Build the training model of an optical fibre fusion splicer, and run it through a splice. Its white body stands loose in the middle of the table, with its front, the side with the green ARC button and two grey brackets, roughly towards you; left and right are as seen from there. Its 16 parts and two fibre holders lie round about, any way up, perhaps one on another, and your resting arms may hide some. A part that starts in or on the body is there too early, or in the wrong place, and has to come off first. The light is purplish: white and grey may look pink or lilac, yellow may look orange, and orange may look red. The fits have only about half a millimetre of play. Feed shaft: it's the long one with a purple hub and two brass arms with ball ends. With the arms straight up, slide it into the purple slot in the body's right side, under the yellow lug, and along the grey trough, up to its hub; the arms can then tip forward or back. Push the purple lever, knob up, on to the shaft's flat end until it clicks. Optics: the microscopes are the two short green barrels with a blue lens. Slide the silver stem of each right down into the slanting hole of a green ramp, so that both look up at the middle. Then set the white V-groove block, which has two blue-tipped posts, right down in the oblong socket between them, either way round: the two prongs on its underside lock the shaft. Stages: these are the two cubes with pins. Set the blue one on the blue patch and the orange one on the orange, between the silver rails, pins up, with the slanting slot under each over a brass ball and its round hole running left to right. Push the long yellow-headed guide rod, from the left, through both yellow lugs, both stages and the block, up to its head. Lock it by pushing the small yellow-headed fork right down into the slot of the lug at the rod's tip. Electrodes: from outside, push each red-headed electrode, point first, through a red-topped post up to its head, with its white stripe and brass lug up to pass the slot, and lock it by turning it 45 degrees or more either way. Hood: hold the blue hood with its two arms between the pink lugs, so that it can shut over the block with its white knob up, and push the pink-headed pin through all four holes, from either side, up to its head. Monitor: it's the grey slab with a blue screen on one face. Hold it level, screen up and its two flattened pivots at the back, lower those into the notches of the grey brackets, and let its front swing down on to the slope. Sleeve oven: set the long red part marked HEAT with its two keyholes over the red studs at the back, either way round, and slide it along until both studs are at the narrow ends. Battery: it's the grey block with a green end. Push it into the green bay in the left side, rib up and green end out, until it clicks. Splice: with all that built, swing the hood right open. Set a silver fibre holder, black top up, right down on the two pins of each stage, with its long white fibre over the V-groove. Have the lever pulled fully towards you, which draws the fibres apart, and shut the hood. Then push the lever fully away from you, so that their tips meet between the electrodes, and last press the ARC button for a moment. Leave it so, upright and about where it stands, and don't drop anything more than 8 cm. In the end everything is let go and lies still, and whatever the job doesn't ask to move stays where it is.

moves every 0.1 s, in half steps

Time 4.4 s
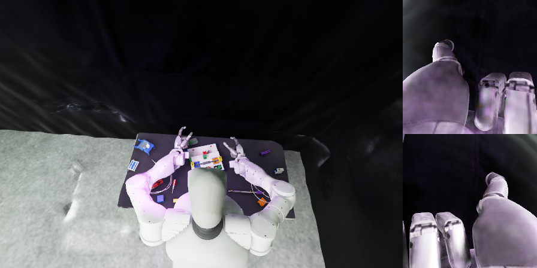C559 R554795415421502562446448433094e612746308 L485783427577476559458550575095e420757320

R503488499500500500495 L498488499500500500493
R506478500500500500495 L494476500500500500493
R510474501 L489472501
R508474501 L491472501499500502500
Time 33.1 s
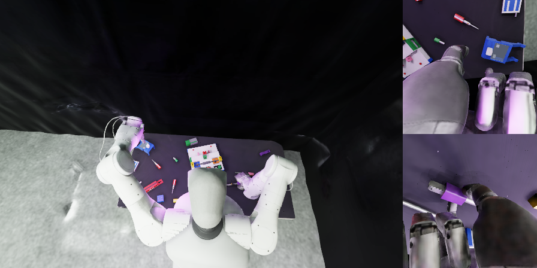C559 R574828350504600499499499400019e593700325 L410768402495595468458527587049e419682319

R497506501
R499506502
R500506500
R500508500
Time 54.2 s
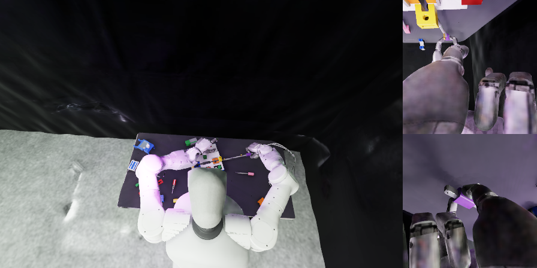C559 R600822404498600503520503402018e606724321 L531794408561568539520438576049e437733339

R494506498
R496506499
R498504499
hold
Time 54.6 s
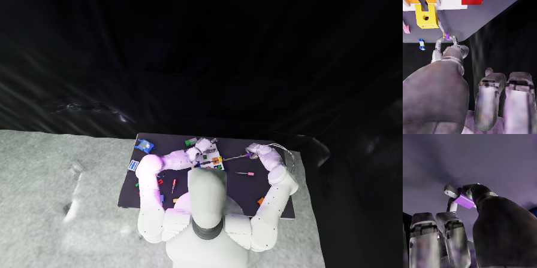C559 R600823404498600503520503402018e605724321 L531794408561568539520438576049e437733339

hold
hold
hold
R499500502
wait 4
R496500499
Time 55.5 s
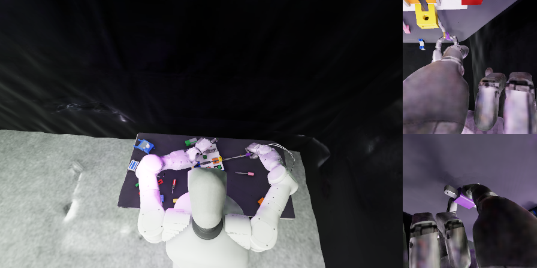C559 R600823404497600503520503402018e605725321 L531794408561568539520438576049e437733339

R492500497
R496498499
R498500499
R496500499
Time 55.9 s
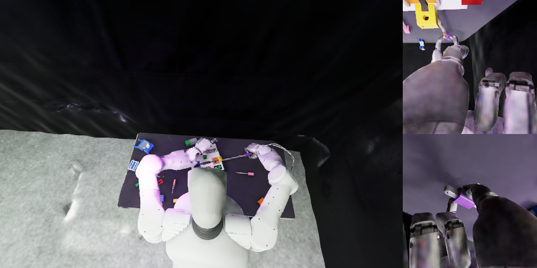C559 R598823404497600503520503402018e605724321 L531794408561568539520438576049e437733339

hold
R496500499
R494500498
hold
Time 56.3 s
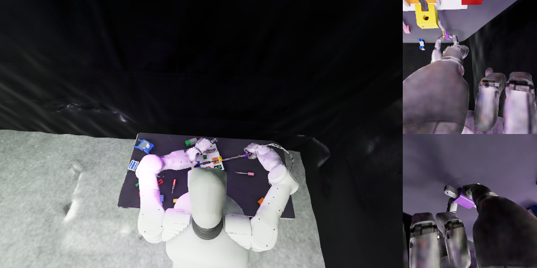C559 R597823404497600503520503402018e605723321 L531794408561568539520438576049e437733339

hold
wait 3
R488500498
R477500494
R475500494
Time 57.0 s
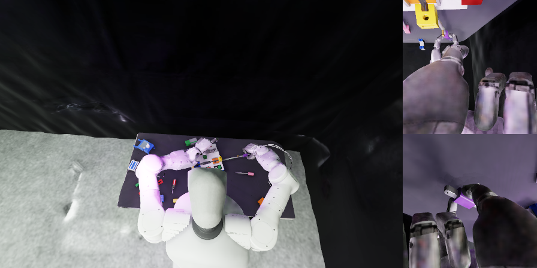C559 R594823403497600503520503402018e605722321 L531794408561568539520438576049e437733339

R479500495
R479500495
R474500495
R472500495
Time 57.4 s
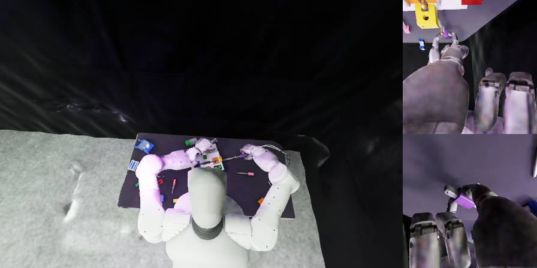C559 R589823402497600503520503402018e605720321 L531794408561568539520438576049e437733339

R479500495
R479498495
R474500495
R472500495
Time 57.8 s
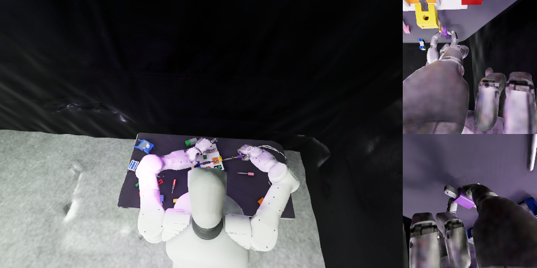C559 R584823400497600503520503402018e604719322 L531794408561568539520438576049e437733339

R477500494
R479498495
R475500494
R472500495
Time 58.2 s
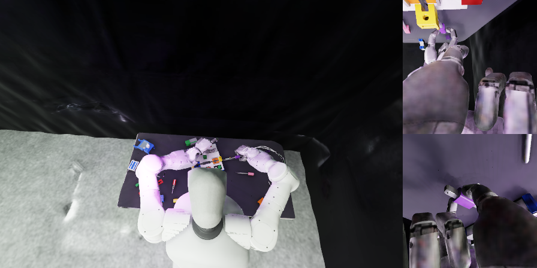C559 R578823399497600503520503402018e604717322 L531794408561568539520438576049e437733339

R476500496
R477500494
R475500494
R472498495
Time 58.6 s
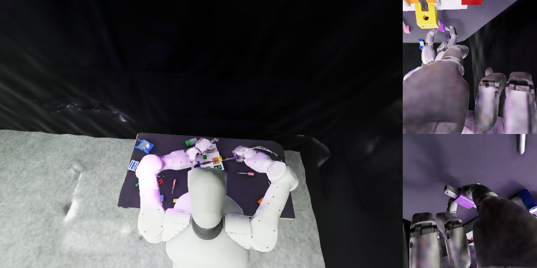C559 R573823398497600503520503402018e602717323 L531794408561568539520438576049e437733339

R476500496
R477500494
R473500493
R472500495
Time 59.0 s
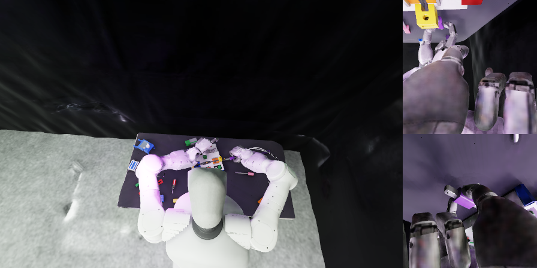C559 R568823397498600503520503402018e601716324 L531794408561568539520438576049e437733339

R477500494
R477500494
R475500494
R475500494
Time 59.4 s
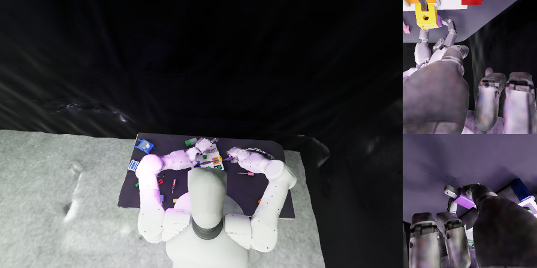C559 R563823395498600503520503402018e600715325 L531794408561568539520438576049e437733339

R475500494
R484500497
R488500498
R484500497
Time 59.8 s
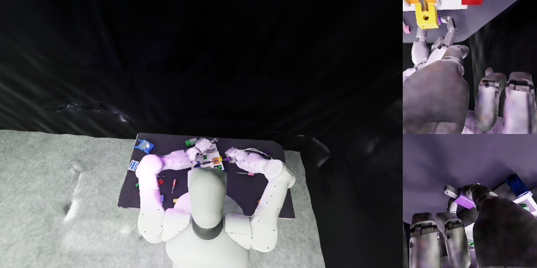C559 R560823395498600503520503402018e599715325 L531794408561568539520438576049e437733339

R482500496
R484500497
R485500495
R487500495
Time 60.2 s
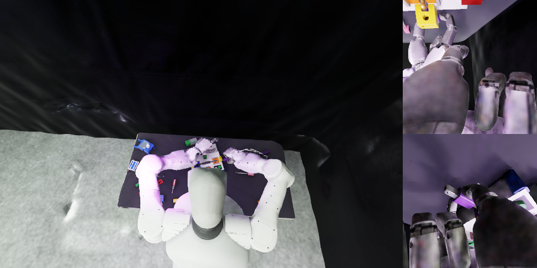C559 R556823394498600503520504402018e598715326 L531794408561568539520438576049e437733339

R488500498
R488500498
R491500497
R491500497
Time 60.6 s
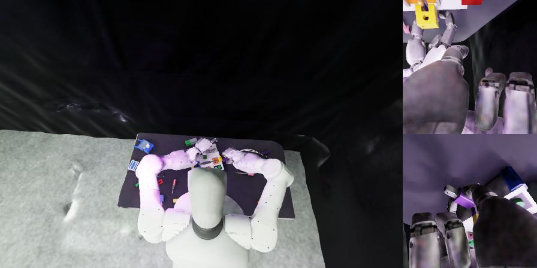C559 R555823393498600503520503402018e597715326 L531794408561568539520438576049e437733339

R491500497
R492500497
R492500497
R491500497
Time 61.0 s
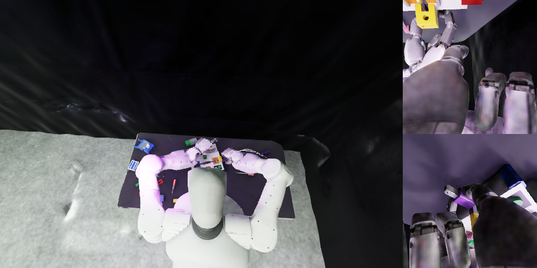C559 R553823393498600503520504402018e596715326 L531794408561568539520438576049e437733339

R491500497
R492500497
R492500497
R491500497
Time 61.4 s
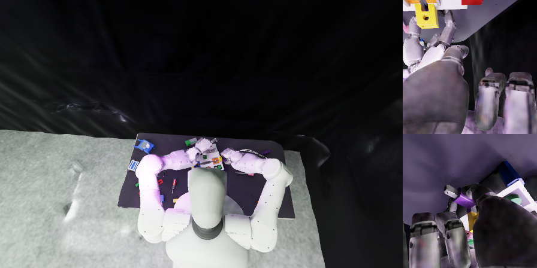C559 R552823393498600503520504402018e596715327 L531794408561568539520438576049e437733339

R491502497
R492502497
R494500498
R494500498
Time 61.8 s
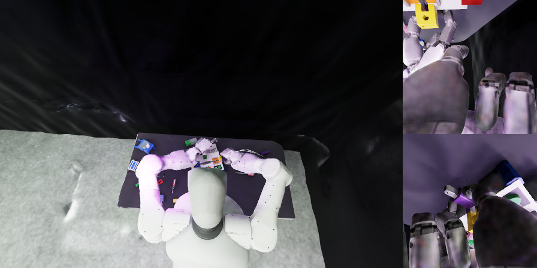C559 R551823393498600503520503402018e595715327 L531794408561568539520438576049e437733339

R494500498
R494500498
R494500498
R494500498
R494500498
R494500498
R496500499
R496500499
R496500499
R496500499
R494500498
R494500498499500502517
R496500499499500502517
R496500499500500500508
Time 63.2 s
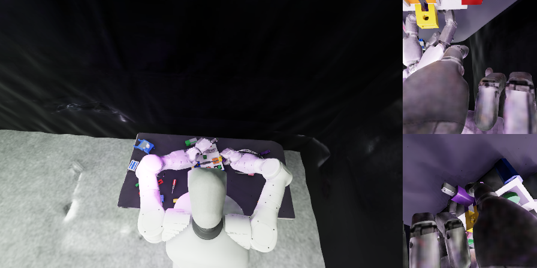C559 R550823392497600503520503402028e595715327 L531794408561568539520438576049e437733339

hold
hold
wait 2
R502488501
R502476501
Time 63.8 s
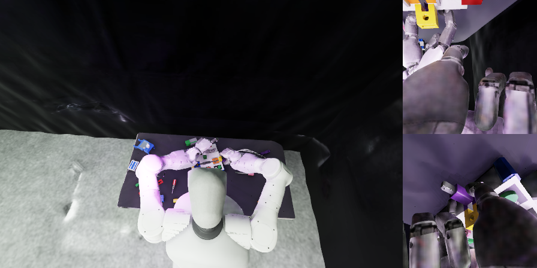C559 R550821392498600503520503402029e596713327 L531794408561568539520438576049e437733339

R502484501
R500484500
R501476498
R502472501
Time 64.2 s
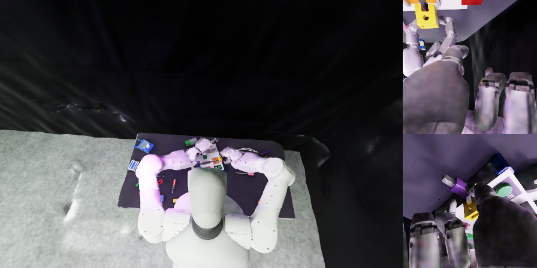C559 R550817392498600503520503402029e597710326 L531794408561568539520438576049e437733339

R502474501
R502486501
hold
hold
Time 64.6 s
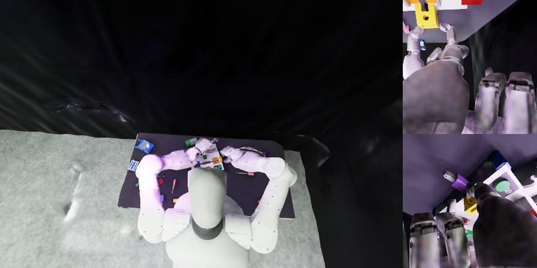C559 R551814392498600503520503402029e598708325 L531794408561568539520438576049e437733339

hold
R512502502501498496506
R524502504501498492506
R525502506501498490500
R525502506504498489500
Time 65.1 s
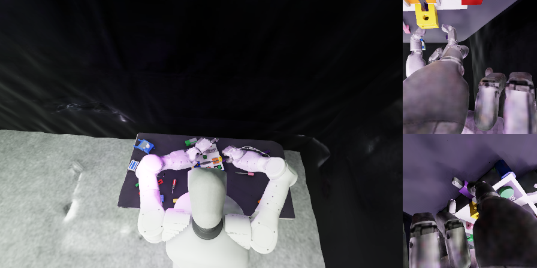C559 R555815393504600504521503402034e598708325 L531794408561568539520438576049e437733339

R527504507504498489500
R525504506504496489500
R521502505503498491500
R523502506503498491500
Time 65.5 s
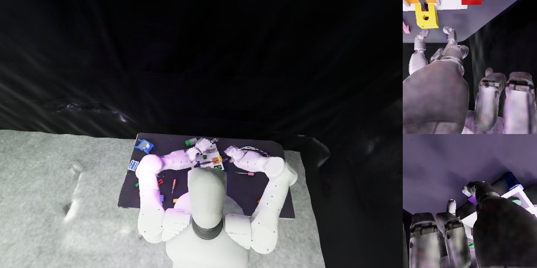C559 R561816394511599507523504403034e597707325 L531794408561568539520438576049e437733339

R526502505503498491500
R526502505503498491500
R527502507504498489500
R527502507504498489500
